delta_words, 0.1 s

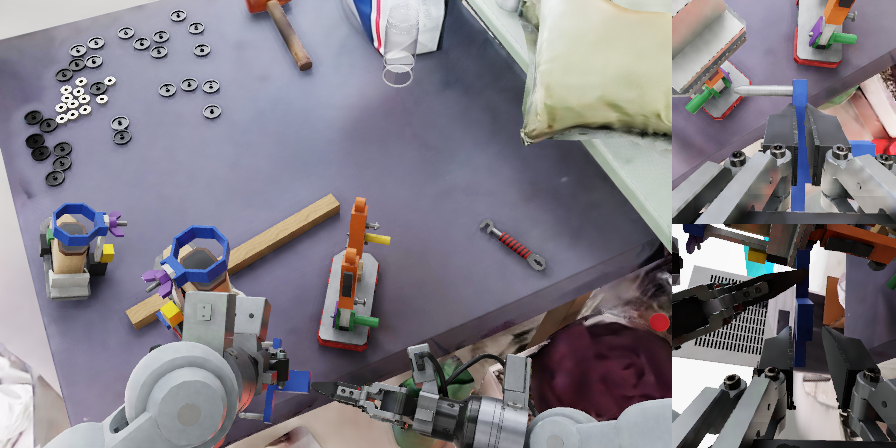R -17 829 300, -95 12 29, 18 97 19, 22. L -77 826 343, 20 85 49, 98 -16 -13, 9. Camera 1030, 0 84 55, 100 0 0

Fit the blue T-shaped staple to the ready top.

R left 9 away 4 tipaway 0 open 1 L tipaway 0 close 9
